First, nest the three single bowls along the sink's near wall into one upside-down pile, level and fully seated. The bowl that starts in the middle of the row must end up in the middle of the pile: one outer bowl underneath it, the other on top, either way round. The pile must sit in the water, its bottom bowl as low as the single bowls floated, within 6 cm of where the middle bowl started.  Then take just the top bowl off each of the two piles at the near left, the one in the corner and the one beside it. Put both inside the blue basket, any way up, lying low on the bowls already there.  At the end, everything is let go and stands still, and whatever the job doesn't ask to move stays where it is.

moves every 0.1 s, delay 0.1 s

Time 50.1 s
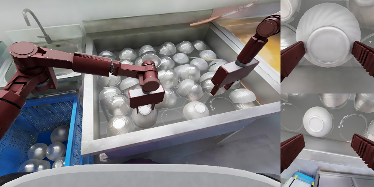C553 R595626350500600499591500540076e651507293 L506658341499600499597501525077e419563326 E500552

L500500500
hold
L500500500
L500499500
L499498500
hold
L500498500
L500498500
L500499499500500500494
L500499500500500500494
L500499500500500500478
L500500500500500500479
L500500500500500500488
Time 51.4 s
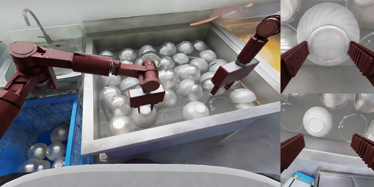C553 R595626350500600499591500540076e651507293 L506657341499600500597501524063e419562327 E500552

L500500500500500500488
L500500500500500500488
L499487497
L499474494
L499461495
L499452496
L496450498
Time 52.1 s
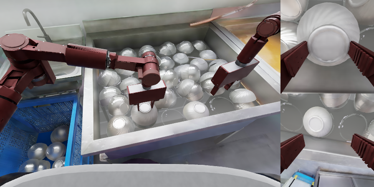C553 R595626350500600499591500540076e651507293 L506645338499600499597501524064e417556327 E500552

L492451499
L481455499
L471460499
L463465500
L459469501
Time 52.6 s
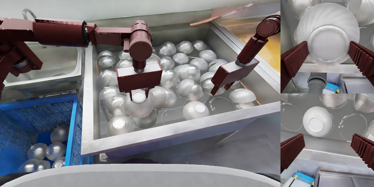C553 R595626350500600499591500540076e651507293 L496621337499600499597501524064e407544326 E500552

L458470501
L458470501
L477483500
L495496501
hold
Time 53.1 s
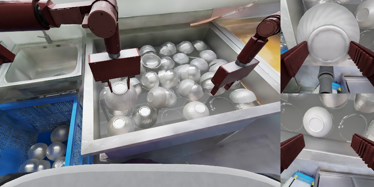C553 R595626350500600499591500540076e651507293 L478608338499600500597501525064e389539324 E500552

hold
L497499503499500499490e495503500
L490497510498498496490e484510499
L478496520497495493490e469520496
L463496530496492491490e456529492
L447498536495489490490e446536485
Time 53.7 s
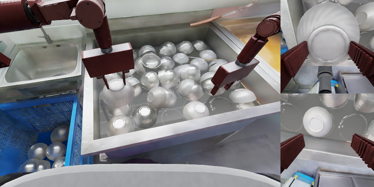C553 R595626350500600499591500540076e651507293 L472607343506600496596495529064e380545322 E500552

L428502540494486489490e438541476
L409508538494483489490e433543465
L389515532495481490490e430543453
L374521520495480491490e432540441
L363524505496479494490e437534432
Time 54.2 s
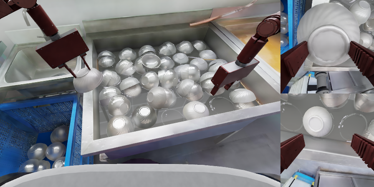C553 R595626350500600499591500540076e651507293 L426610362528596492581481555064e348565304 E500552

L357525488496478496490e444526425
L359522472496479498490e452517422
L366517458497481501490e461507423
L379510449497482503490e470499428
L397504447497485503490e478494436
